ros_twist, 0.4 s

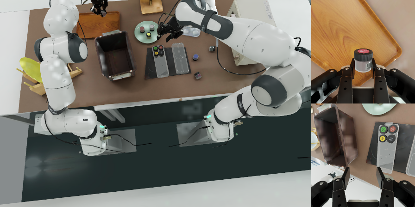R 396 -83 246, -4 53 -85, 3 -85 -53, 56. L 750 274 94, 1 -5 -100, 70 -71 4, 33. Camera -209 7 1086, 28 -2 -96, -10 -99 -1

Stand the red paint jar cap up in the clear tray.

right_twist: {linear: {x: -0.044, y: 0.063, z: 0.025}, angular: {x: 0.30, y: 0.02, z: 0.01}}
right_gripper: {position: 0.057}
left_twist: {linear: {x: -0.067, y: -0.061, z: 0.060}, angular: {x: -0.14, y: -0.05, z: -0.48}}
left_gripper: {position: 0.000}
